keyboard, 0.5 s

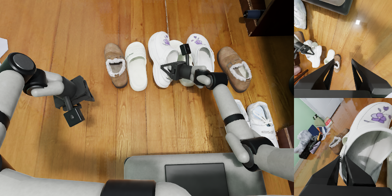R 79 837 497, -80 39 44, 59 62 51, 14. L -195 683 272, 33 94 1, -88 31 -37, 48. Camera 977, 1 92 39, 100 -1 0

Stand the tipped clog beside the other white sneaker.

R> a1 r18 s2 x14
